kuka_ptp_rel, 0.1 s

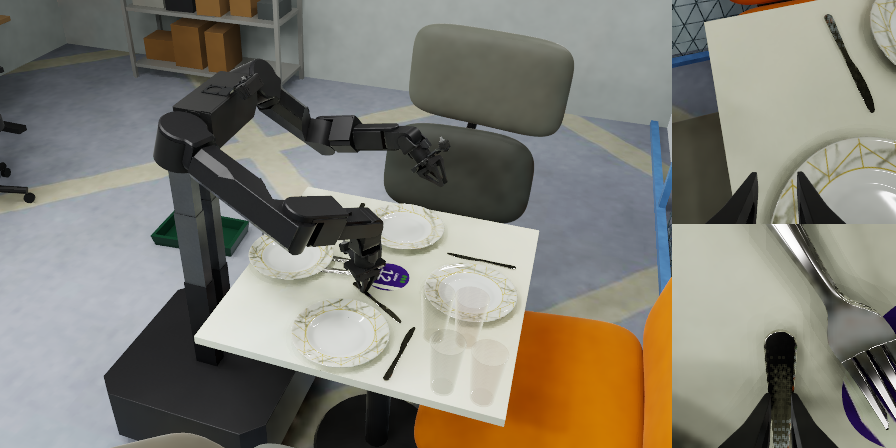R joints -71 15 100 -70 3 70 9, 450 -75 14, 0 -1 -100, 56 83 -1, 12. L joints 29 -37 -15 82 43 -8 -56, 564 345 148, 72 -19 -67, -25 -97 1, 22. Camera 880 -1459 1221, -29 77 -56, 94 35 0

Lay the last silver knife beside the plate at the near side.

R: PTP_REL {A1 -0.51, A2 0.30, A3 -0.49, A4 -0.61, A5 -0.70, A6 0.72, A7 0.71}
R: GRIP(0.0)
L: GRIP(21.7)
